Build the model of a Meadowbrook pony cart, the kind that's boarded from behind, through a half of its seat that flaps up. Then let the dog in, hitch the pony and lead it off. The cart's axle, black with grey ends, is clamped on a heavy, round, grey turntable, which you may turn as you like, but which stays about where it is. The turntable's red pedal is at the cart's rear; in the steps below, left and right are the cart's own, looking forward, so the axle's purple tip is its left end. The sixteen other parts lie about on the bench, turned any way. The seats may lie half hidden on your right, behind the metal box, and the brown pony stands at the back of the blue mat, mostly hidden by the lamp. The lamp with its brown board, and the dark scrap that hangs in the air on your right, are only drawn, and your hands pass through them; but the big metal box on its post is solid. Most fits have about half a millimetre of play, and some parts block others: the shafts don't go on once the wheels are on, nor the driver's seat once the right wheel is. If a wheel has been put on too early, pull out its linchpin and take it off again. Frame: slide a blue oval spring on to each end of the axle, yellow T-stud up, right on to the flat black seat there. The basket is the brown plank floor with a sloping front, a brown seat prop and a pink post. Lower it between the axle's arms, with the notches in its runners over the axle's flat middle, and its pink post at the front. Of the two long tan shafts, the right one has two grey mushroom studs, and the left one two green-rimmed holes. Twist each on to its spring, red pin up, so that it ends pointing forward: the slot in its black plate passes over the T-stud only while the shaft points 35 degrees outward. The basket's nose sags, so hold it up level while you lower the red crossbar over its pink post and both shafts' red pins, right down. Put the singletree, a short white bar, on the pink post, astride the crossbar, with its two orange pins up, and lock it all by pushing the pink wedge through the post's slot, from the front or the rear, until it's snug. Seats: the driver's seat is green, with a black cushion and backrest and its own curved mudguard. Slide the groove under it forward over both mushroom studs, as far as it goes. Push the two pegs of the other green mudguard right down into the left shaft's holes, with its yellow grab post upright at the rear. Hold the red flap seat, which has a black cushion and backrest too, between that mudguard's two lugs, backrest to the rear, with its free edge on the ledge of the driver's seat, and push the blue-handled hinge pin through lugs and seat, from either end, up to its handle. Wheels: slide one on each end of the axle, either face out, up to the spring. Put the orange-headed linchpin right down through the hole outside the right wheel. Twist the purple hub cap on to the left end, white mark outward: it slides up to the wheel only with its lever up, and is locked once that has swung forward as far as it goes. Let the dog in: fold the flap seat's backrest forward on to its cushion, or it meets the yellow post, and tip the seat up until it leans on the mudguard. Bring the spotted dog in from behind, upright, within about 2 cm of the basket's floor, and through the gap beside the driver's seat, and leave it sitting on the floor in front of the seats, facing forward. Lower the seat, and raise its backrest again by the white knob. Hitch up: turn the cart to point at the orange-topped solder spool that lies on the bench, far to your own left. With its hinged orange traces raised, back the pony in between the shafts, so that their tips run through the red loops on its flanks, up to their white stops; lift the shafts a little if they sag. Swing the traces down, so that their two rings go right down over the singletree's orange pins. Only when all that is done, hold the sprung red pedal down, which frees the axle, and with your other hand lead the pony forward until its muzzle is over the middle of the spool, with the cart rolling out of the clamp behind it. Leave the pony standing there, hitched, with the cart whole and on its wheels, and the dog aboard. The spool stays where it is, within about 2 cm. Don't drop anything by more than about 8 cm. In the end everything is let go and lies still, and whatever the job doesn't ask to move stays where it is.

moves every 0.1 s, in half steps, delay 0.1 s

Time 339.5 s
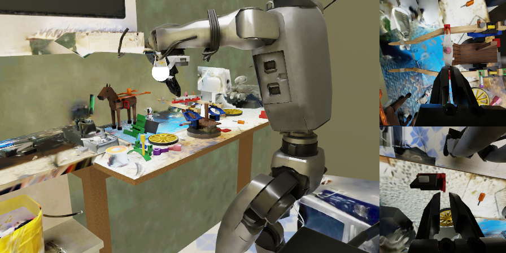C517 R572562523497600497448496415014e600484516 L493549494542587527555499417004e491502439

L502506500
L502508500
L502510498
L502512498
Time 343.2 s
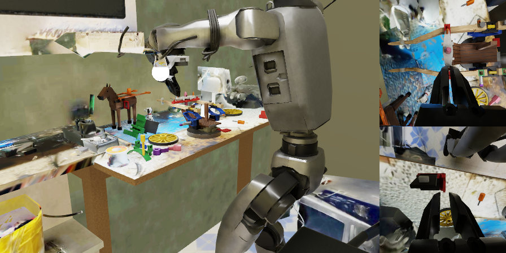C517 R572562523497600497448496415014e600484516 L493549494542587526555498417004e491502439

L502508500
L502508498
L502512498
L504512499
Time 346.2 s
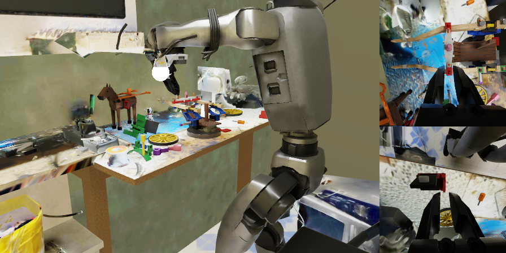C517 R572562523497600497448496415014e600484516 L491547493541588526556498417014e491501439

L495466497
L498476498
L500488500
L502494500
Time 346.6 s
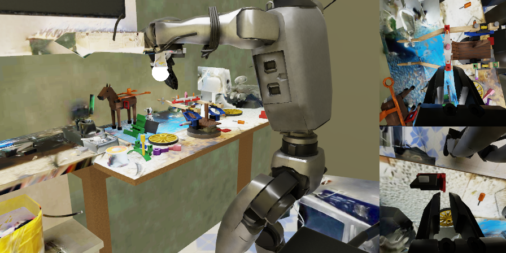C517 R572562523497600497448496415014e600484516 L490543492541588525556498417014e490499438

L502496502
L502496502
L502496502
L502496502
L503496503
L503496503
L503496503
L502496502
L502496502
L502496502
L502496502
L500500490502504502512
L498504479501508506512
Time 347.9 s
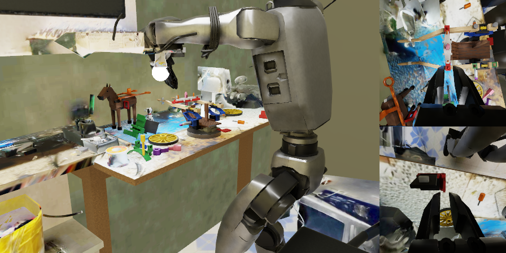C517 R572562523497600497448496415014e600484516 L490543492541587526556498417016e490499438

L499510469500510510508
L499516467498512510500
L498518463498512510500
L497516465498512510500
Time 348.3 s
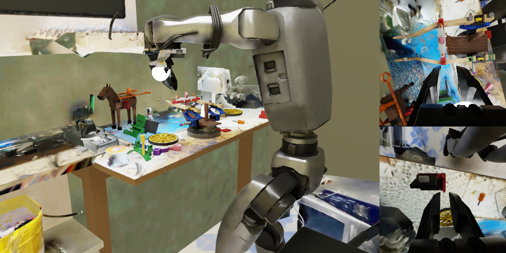C517 R572562523497600497448496415014e600484516 L489543487538589524551501414026e489498432

L499514469498510510500
L502518470498510510500
L505520468498512510500
L507522467496512511500
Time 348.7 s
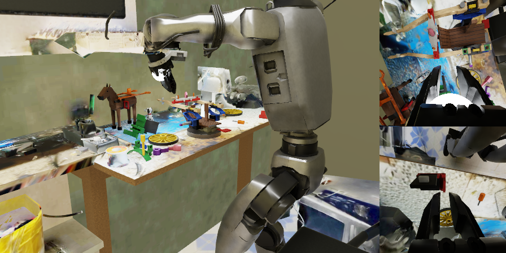C517 R572562523497600497448496415014e600484516 L489545482534591522547504412026e489498428

L507522467496514511500
L507524467496512511500
L505522466498512510500
L507522469498512510500
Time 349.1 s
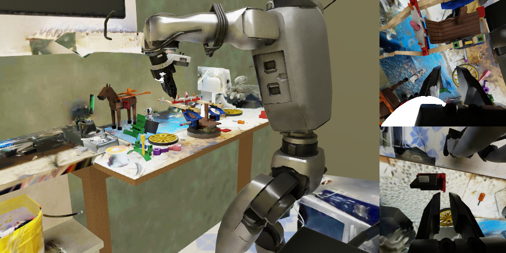C517 R572562523497600497448496415014e600484516 L489547477529594518541505409026e489497424

L507524469496512509500
L507524469496514509500
L507524467496514509500
L505524466498514510500
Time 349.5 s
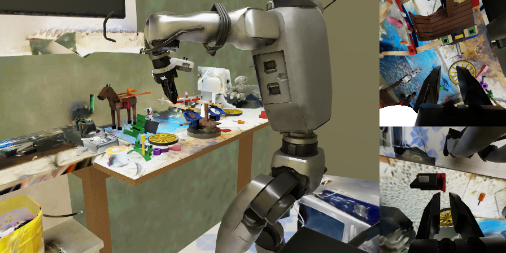C517 R572562523497600497448496415014e600484516 L490550472525596516534507406026e489497420

L507526467496512509500
L505520477496508507500
L505518477496508507500
L502520472496508507500
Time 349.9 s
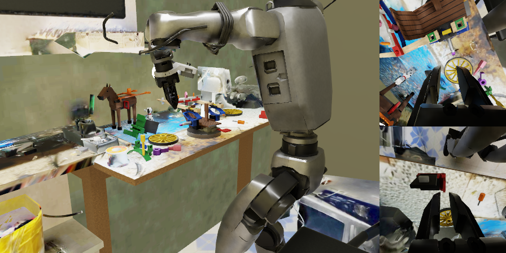C517 R572562523497600497448496415014e600484516 L490553467520597513527508404026e489497416

L502524464496510509500
L504524464496512509500
L504522464494512509500
L504524464494512507500
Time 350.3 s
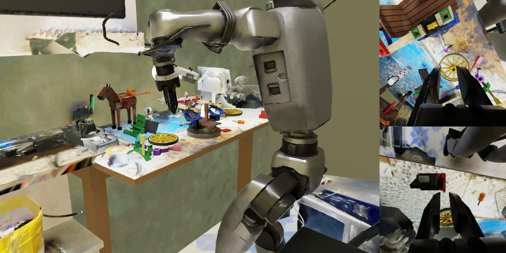C517 R572562523497600497448496415014e600484516 L490555463515598511522508403026e490497413

L502520470495510505500
L504520470496512509500
L509520469496516511500
L510524463493518513500
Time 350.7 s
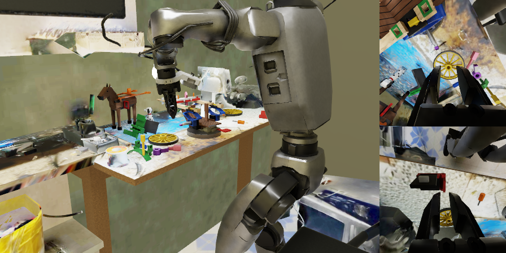C517 R572562523497600497448496415014e600484516 L490558458510599509514507401026e491496410

L510524463493516513500
L508518471494512509500
L510518473494510509500
L510518473496512509500
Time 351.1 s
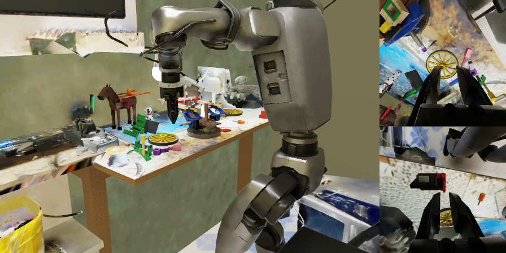C517 R572562523497600497448496415014e600484516 L491560454503600506506506400026e492496408

L511520470494512509500
L510518472494510509500
L511518476494510507500
L511516476496508507500
